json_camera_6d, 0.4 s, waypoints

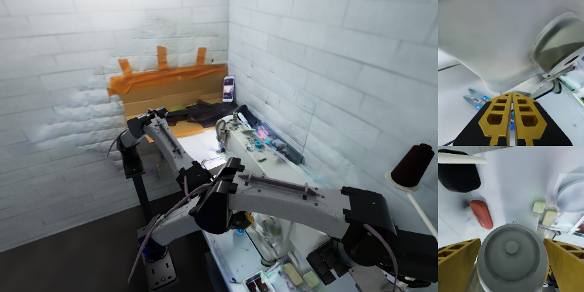R 283 250 527, 27 46 85, -83 55 -4, 94. L 101 237 720, 82 43 37, 3 61 -79, 0. Camera 680, 0 -80 -60
{"right": {"position": [0.283, 0.250, 0.527], "rotation": [0.485, 0.696, -0.530, -0.833, 0.552, -0.038], "gripper": 0.094}, "left": {"position": [0.101, 0.237, 0.720], "rotation": [0.565, -0.661, -0.493, 0.029, 0.613, -0.789], "gripper": 0.000}}

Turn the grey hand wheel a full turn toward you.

{"right": {"position": [0.285, 0.252, 0.520], "rotation": [0.497, 0.665, -0.557, -0.825, 0.560, -0.068], "gripper": 0.082}, "left": {"position": [0.099, 0.242, 0.720], "rotation": [0.572, -0.661, -0.486, 0.019, 0.603, -0.797], "gripper": 0.001}}
